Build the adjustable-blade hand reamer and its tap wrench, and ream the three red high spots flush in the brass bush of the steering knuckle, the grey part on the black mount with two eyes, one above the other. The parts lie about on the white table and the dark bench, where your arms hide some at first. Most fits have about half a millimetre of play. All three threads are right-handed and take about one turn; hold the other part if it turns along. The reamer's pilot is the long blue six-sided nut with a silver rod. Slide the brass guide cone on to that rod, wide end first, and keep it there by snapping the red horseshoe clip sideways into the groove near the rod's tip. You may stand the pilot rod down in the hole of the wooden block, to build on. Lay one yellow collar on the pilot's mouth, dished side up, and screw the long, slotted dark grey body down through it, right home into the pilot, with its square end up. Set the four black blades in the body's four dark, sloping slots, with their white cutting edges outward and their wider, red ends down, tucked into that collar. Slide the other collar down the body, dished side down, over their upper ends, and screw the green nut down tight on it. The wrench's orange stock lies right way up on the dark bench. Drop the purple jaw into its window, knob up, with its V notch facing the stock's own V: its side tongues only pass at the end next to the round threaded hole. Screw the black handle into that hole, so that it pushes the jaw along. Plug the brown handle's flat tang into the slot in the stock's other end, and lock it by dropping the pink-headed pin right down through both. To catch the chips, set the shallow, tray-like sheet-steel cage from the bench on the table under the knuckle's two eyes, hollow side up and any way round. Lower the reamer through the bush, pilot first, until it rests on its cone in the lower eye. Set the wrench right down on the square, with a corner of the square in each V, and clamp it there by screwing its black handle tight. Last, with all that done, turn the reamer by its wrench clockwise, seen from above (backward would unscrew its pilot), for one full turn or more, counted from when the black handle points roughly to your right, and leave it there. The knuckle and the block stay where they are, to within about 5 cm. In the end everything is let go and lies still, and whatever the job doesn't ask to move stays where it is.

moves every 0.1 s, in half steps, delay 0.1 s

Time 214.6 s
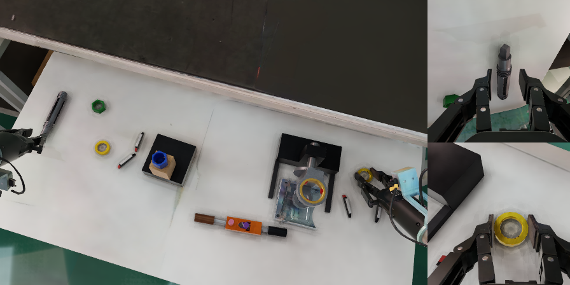C568 R607730317478565573596500529041e604633209 L379721341495584553405479525035e376599243

hold
L499510506496500501500
L499522514492498501500
L504528520490496502500
L505528517490498502500
L505522513494498499500
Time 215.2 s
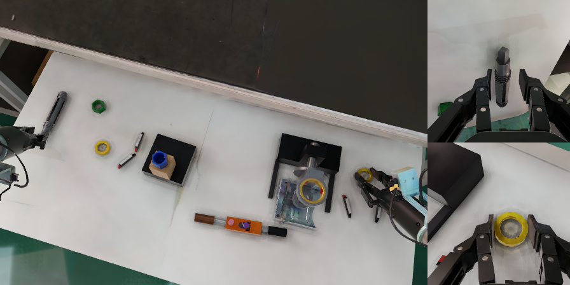C568 R607730317478565573596500529041e604633209 L379725344493587549406478525035e380600249

L501520508
L501518504
L501516506
L502514510498500500500
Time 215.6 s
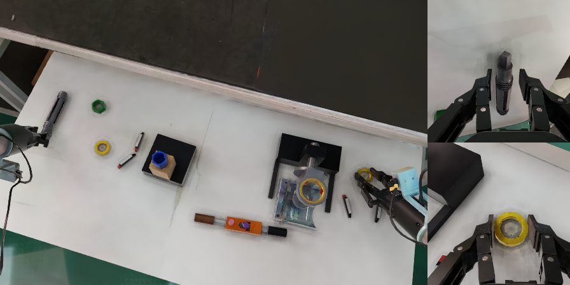C568 R607730317478565573596500529041e604633209 L378729345493588547405479524035e383603253

L503510506
L505510503
L498514502
L501510504
